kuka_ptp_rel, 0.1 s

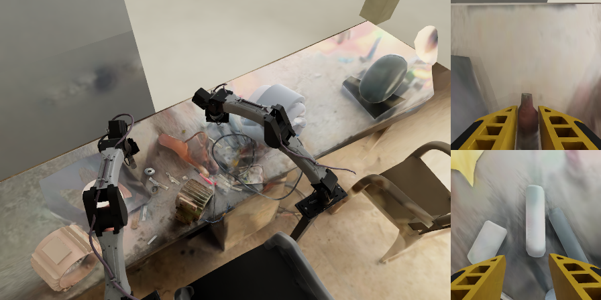R joints 25 149 140 -65 29 54, 541 -239 74, 42 -33 -84, -56 -82 4, 44. L joints -22 149 135 -43 -4 -19, 589 179 57, 53 -13 -84, -6 -99 11, 20. Camera -194 189 1037, 48 -31 -82, -52 -85 2

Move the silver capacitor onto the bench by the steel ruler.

R: PTP_REL {A1 -0.02, A2 0.11, A3 0.09, A4 -0.03, A5 0.00, A6 0.14}
R: GRIP(44.5)
L: PTP_REL {A1 0.01, A2 0.07, A3 0.06, A4 -0.07, A5 -0.01, A6 0.01}
L: GRIP(13.2)
